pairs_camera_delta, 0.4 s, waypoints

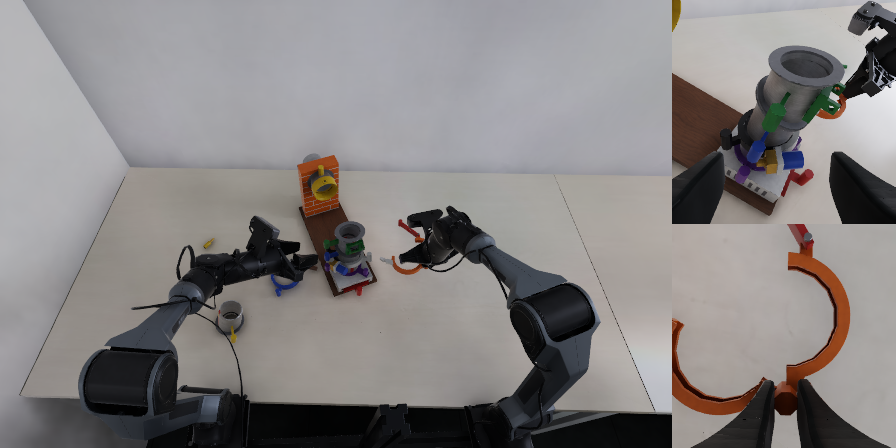R 229 92 949, 0 38 93, 98 -19 8, 12. L -72 65 843, 75 -12 65, 65 37 -67, 60. Camera 929, 0 -57 -82

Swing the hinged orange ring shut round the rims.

R: position x=-23 y=-79 z=+0 rotation rx=+2.1 ry=-22.8 rz=-22.5 grip=-12 | L: position x=+0 y=+0 z=+0
